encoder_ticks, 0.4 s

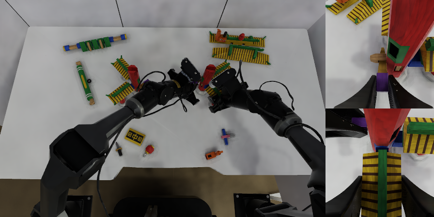R joints 11 96 -57 22 28 -43, 376 -187 73, 41 29 -86, 60 -80 1, 43. L joints -41 128 -96 -25 19 34, 424 -110 59, 42 -59 -69, -81 -58 0, 13. Camera 121 4 750, 29 0 -96, 0 -100 0
2176,3144,1403,2304,2367,1563,43,1578,3501,954,1765,2260,2437,13

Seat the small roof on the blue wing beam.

2176,3146,1402,2297,2375,1566,0,1574,3520,920,1786,2265,2410,0
